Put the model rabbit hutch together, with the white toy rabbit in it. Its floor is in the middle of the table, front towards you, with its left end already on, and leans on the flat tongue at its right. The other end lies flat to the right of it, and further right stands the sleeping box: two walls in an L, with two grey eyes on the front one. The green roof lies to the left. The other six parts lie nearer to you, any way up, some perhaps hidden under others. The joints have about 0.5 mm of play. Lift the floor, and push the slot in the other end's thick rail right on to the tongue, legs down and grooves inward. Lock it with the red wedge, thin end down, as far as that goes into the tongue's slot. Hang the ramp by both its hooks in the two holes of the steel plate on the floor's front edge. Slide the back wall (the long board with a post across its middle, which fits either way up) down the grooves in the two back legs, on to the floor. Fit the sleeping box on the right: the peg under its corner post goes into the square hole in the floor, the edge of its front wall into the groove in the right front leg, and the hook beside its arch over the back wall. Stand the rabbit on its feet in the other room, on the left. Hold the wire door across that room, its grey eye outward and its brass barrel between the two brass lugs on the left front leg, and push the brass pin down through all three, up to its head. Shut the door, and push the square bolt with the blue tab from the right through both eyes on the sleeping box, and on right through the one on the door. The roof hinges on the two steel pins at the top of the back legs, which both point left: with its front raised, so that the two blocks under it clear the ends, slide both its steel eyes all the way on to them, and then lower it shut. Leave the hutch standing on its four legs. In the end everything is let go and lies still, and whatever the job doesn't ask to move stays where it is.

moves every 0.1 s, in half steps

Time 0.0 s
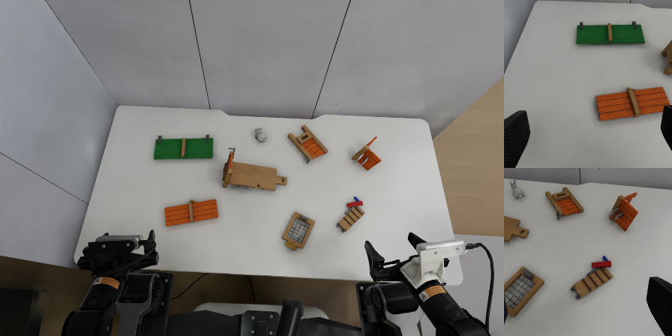C565 R578676288484555582598502518100 L427680293496559581600499505100

R491482516496494498500 L508490508496508504500
R484464533492490494500 L519482517492518506500
R477450553490486492500 L527474527488526511500
R471444567492482494500 L532468533488530511500
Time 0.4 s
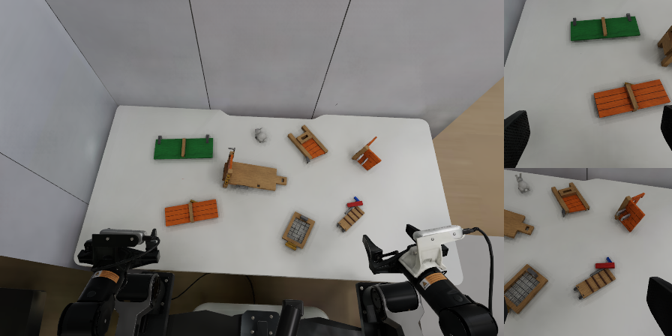C565 R576672293481561577597501523100 L429678295500564577600504497100

R473448571494484494500 L534468534490530508500
R474456577494486494500 L534468536492530508500
R474462581494486494500 L536470540492528506500
R474466587492486496500 L538470542494530506500
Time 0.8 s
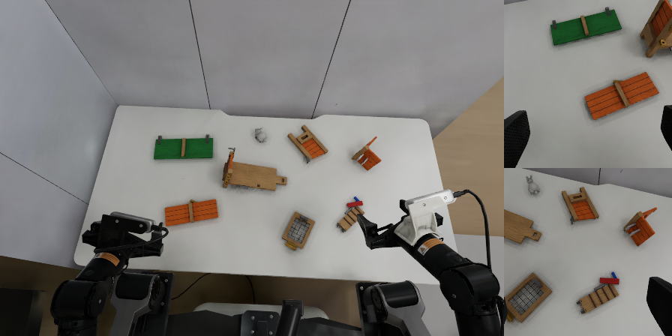C565 R572666305477566572595500531100 L434674300508569572598508481100

R481476561496490498500 L527476531496522504500
R481484563498490498500 L530478533496522504500
R479488573496490496500 L532480539496524504500
R478488587494490496500 L538478544494528506500
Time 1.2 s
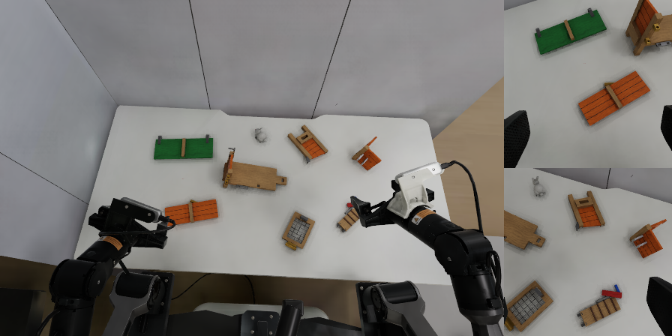C565 R568664315474570567593500536100 L438672305514573567594511469100

R483490565498492498500 L530482535498522504500
R483498565498492498500 L532482537496522504500
R481504573496492498500 L538484542496524504500
R478506587496490498500 L544484550494528504500
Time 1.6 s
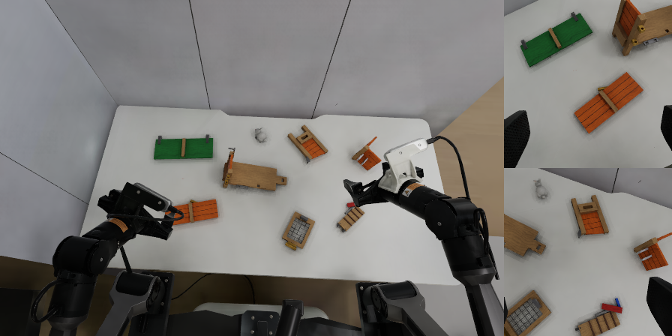C565 R566665326472573563592500540100 L442670311519576562589513456100

R483504565498492498500 L534488536498520502500
R483508565498492498500 L536490538498522502500
R483516571498494498500 L542492544496526502500
R480520583498492498500 L551492554494530502500
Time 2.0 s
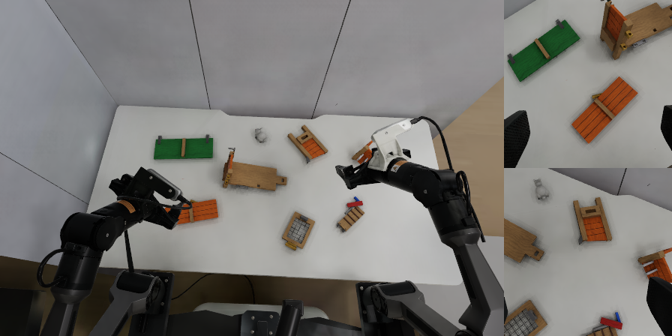C565 R563668337471576558590501544100 L448670317525579556583513445100

R485514563 L538492538498522502500
R485520561498494500500 L540498540498522502500
R483526567498494500500 L546502546496524502500
R482534579496492500500 L555504555496530502500
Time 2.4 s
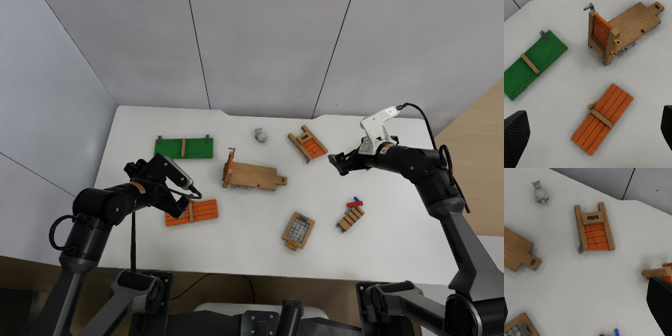C565 R560673347469578554588502547100 L453671323530582549574513434100

R487524559 L544500540498522500500
R487528557498496500500 L546506540498522500500
R487536561498496498500 L552512546496524500500
R485546573498494498500 L561514553496530500500
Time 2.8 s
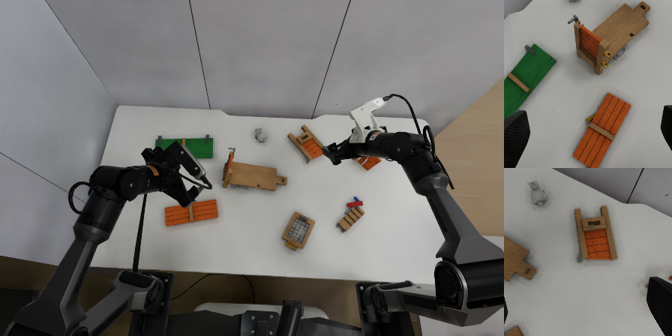C565 R558680356468580550587503550100 L460673330534585541565511424100

R489534555 L546510540498522500500
R488536551500496500500 L550516540500522500500
R489542555500496500500 L558522543498524500500
R487554565498496498500 L568530551498528500500
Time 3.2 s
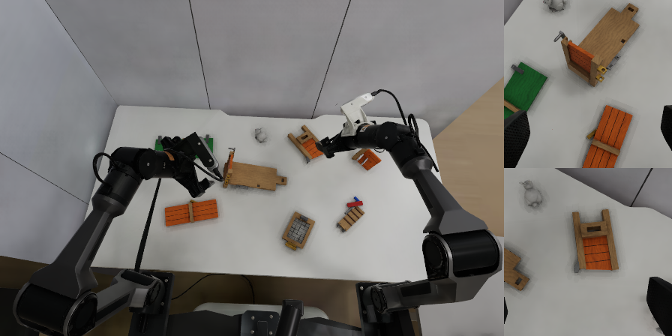C565 R556688364467582547585504552100 L468678336538586534554509416100

R490540549 L550520538498522498500
R490542547498496500500 L552524536498520498500
R488550549500496500500 L558530537498524498500
R487560555498494500500 L568540541498526500500
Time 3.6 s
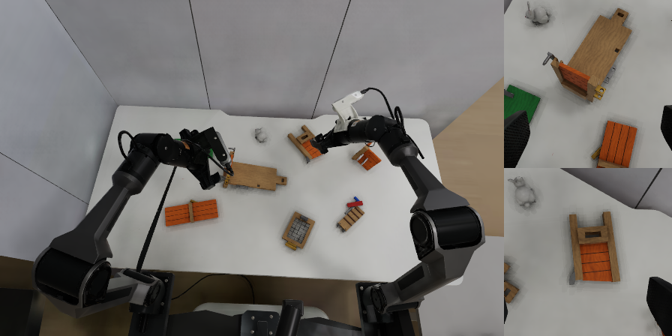C565 R555697371467583544584505554100 L475683342541587526542507410100

R492546540 L551530530498520498500
R492548538500496498500 L551532528500520498500
R494554542500498498500 L555538529498522498500
R492566548498496498500 L566550533498524498500
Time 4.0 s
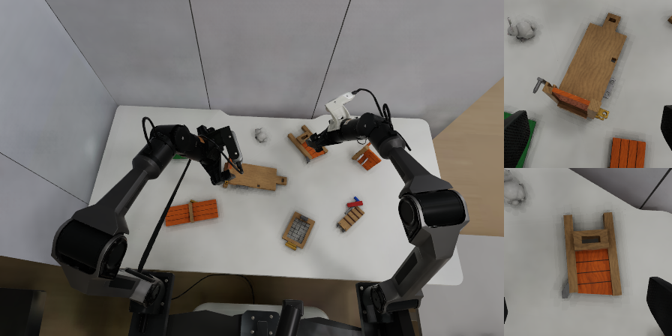C565 R553706377467585541583506555100 L483691347543588519531505405100

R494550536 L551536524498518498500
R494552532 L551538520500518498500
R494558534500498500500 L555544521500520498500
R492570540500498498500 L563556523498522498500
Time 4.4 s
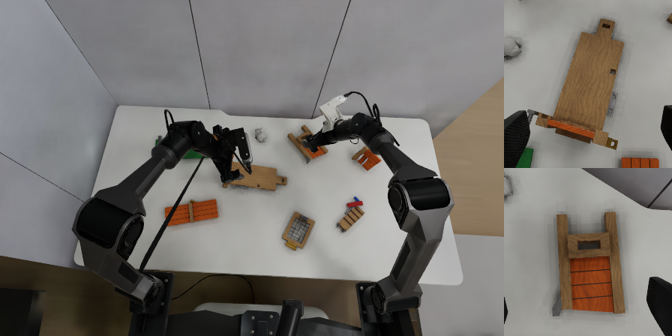C565 R552717381466586538582507556100 L490699350544589512520504402100

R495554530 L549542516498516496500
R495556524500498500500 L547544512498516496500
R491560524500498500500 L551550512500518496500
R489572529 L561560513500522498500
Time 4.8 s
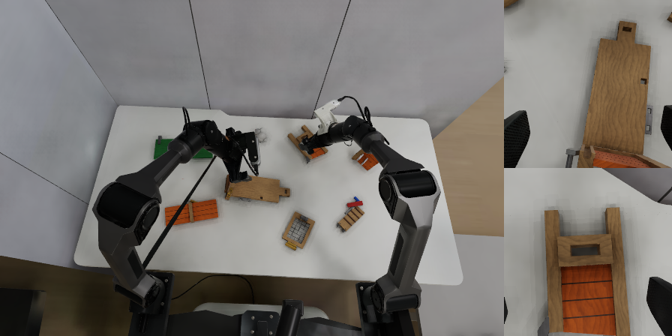C565 R551728385466587536582508557100 L497708352546589506511501401100

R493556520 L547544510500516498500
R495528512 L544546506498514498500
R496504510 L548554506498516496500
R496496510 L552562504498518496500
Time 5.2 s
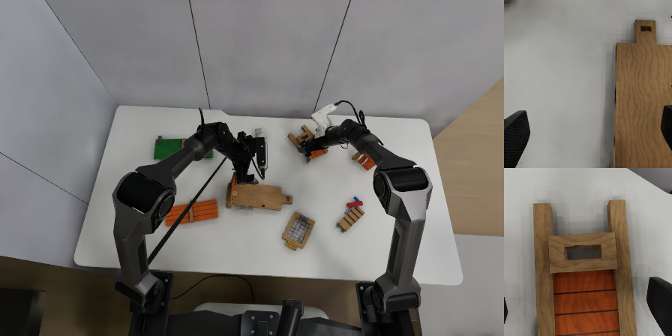C565 R551733385467587536582508557100 L503717353546589500501500400100

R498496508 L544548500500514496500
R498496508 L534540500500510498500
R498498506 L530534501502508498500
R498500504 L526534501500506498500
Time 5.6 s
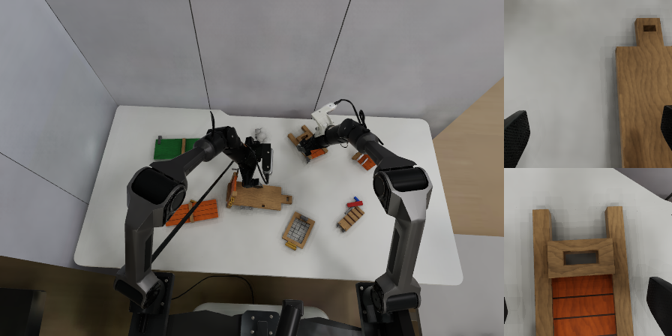C565 R551733386466587537582507557100 L507725353546589497495499400100

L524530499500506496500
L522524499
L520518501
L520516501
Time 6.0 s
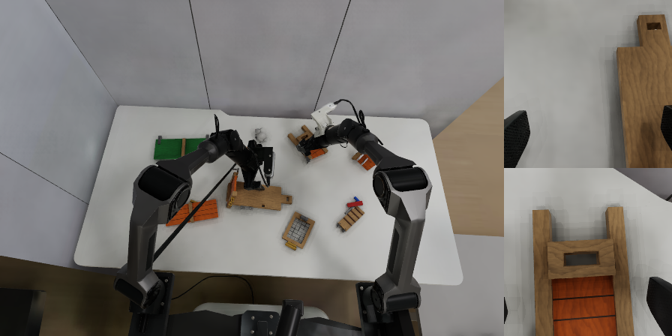C565 R551733387466587537582507557100 L509729353546589496494499400100

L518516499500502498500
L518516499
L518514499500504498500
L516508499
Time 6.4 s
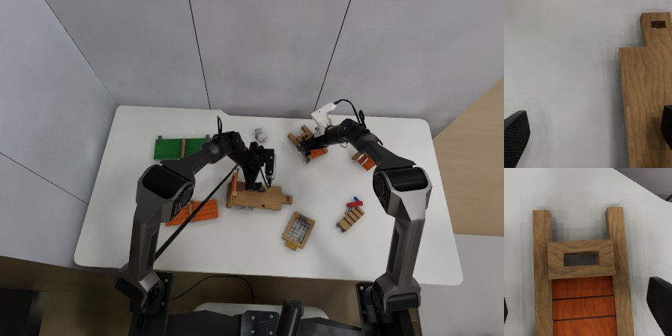C565 R551733387466587537582507557100 L510732353546589495492498400100

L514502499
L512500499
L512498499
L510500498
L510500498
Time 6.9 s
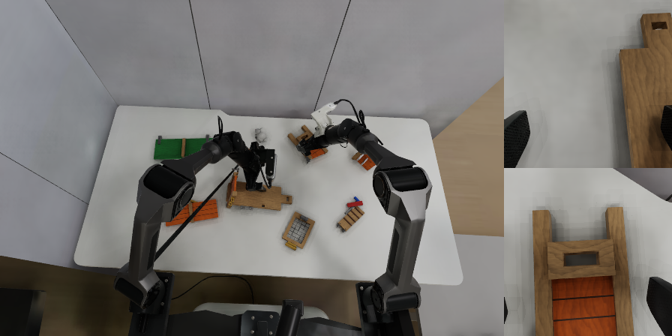C565 R551733387466587537582507557100 L511732353546588495492498400100

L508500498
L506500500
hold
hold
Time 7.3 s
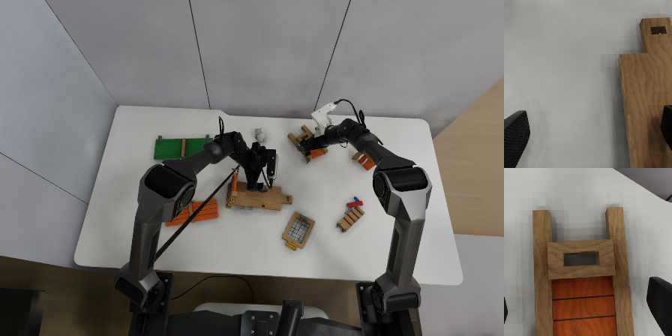C565 R551733387466587537582507557100 L512732353547588495491498400100

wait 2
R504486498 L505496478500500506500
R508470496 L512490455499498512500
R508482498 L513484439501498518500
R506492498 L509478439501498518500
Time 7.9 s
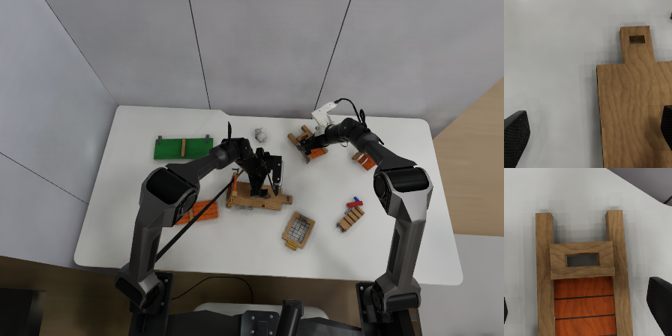C565 R551732387466586537582507557100 L514732346541591494491497400100

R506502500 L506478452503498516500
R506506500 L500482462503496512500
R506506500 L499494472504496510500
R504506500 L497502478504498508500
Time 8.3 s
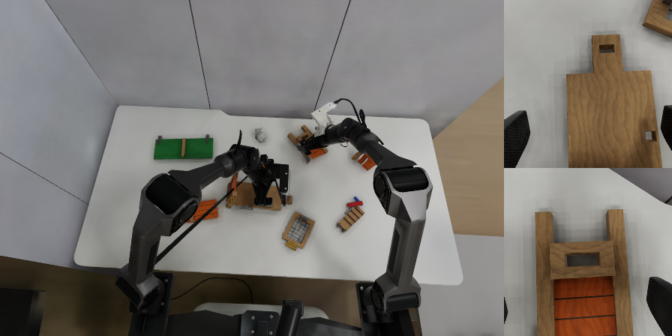C565 R551732387466587537581507558100 L515730339535594495492498400100

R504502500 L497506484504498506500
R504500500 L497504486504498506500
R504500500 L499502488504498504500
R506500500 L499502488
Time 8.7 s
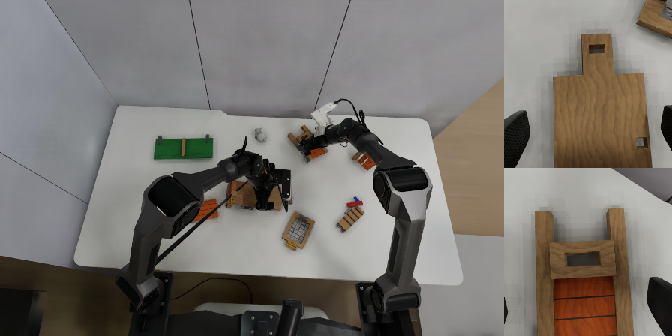C565 R551732386466587537581507558100 L516732337533594497493499400100

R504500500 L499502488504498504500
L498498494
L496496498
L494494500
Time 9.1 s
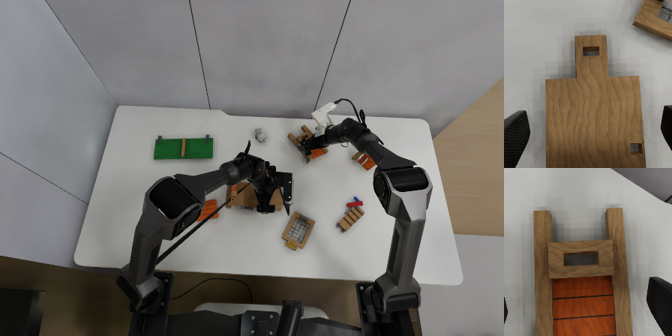C565 R551732387466587537581507558100 L516733336531595497493500400100

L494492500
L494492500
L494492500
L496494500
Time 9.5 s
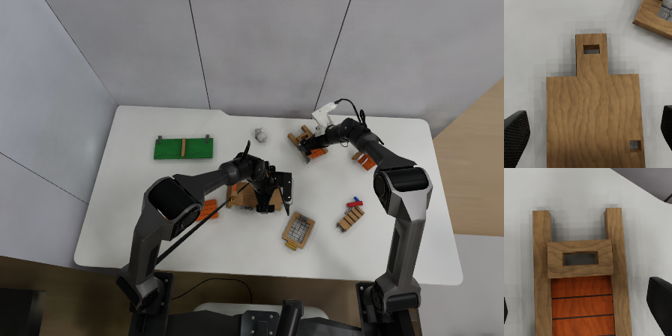C565 R551732387466587537582507557100 L516733336531595498493500400100

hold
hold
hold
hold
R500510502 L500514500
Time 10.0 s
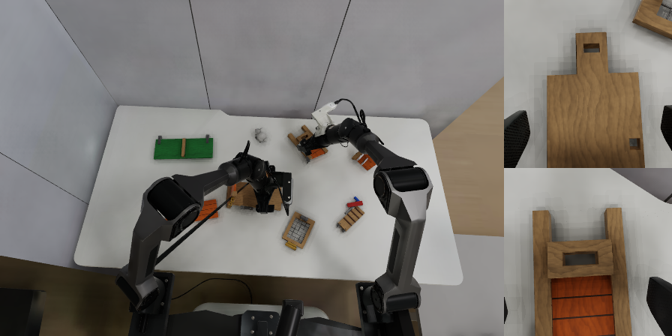C565 R551732387466587537581507558100 L516732336531595499494501400100

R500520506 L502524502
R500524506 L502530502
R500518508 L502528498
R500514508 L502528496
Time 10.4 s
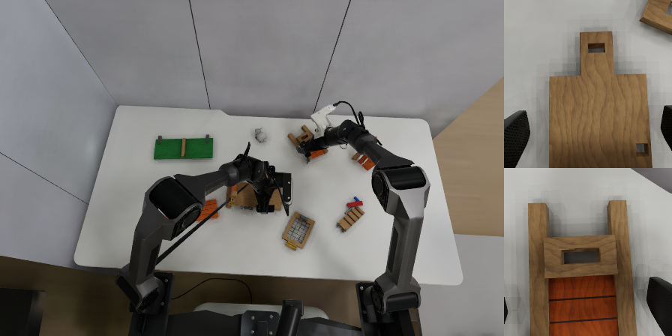C565 R551736386466587536581508558100 L516734337532595500494502400100

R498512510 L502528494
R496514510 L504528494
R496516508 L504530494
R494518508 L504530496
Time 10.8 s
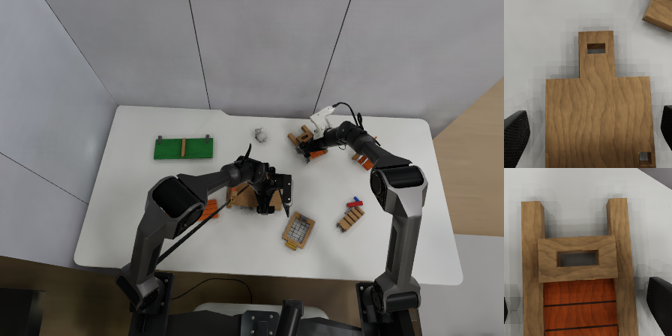C565 R551738387466587536582508557100 L516737336532595500494502400100

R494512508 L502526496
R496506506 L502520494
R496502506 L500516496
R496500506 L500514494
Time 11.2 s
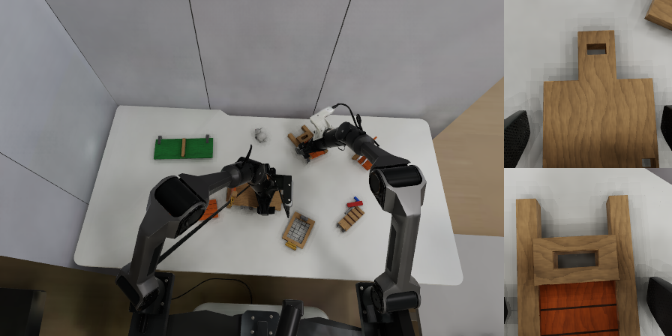C565 R551740387466587536582508557100 L517738336532595500494502400100

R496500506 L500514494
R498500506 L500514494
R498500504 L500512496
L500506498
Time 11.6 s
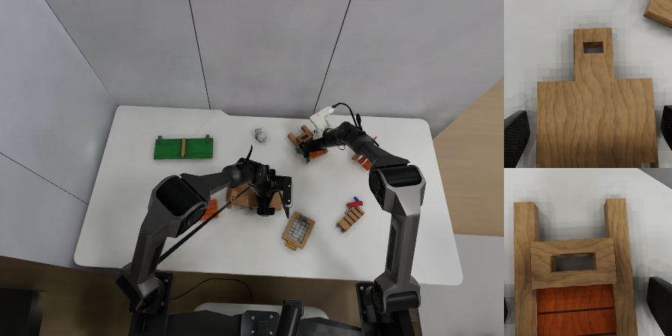C565 R551740388466587537582508557100 L517740336531595499494501400100

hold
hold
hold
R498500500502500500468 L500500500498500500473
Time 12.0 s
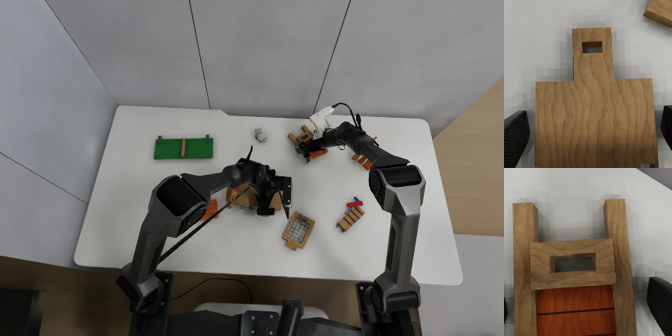C565 R551740388466587537582507557100 L517740336531595499494501400100

R498500498502500500468 L500500500498500500473
R498500498502500500482 L500500500500500500486
R500502496500500500490 L500498502500500500494
R500502496500498500490 L500498502500500500494
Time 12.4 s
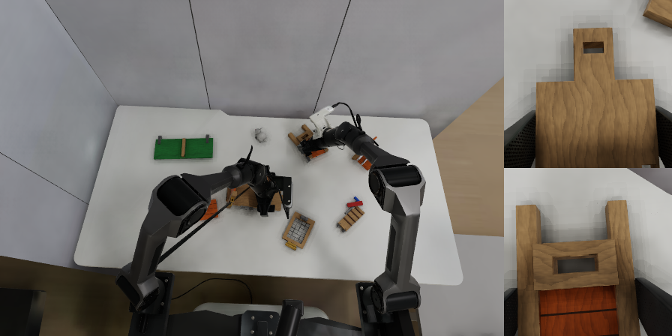C565 R551739389466586538582507557080 L517740336531595499494501400080

R500502496498498500490 L500498500500500500494
R500502496 L500498502500500500504
R502502496
R502502496
R500502496
R500502496
R500502496
hold
